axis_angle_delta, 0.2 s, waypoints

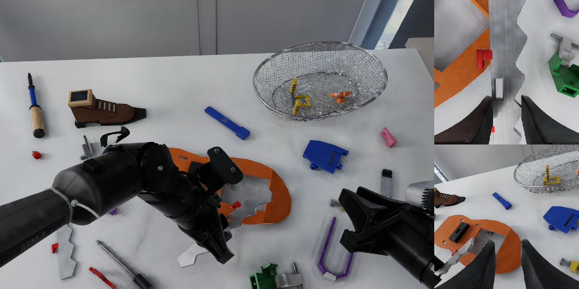R 296 -210 181, 84 39 -39, 26 -90 -34, 24. L 292 -17 85, -1 -43 -90, -87 -45 22, 27. Camera 83 -6 643, 56 -2 -83, -3 -100 0

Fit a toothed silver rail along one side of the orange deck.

right position: 0.1 6.1 -4.2; rotation: 0.61 0.59 0.54 24.0; gripper: 2.4
left position: 2.4 -2.1 1.2; rotation: -0.34 0.33 0.88 26.8; gripper: 0.0
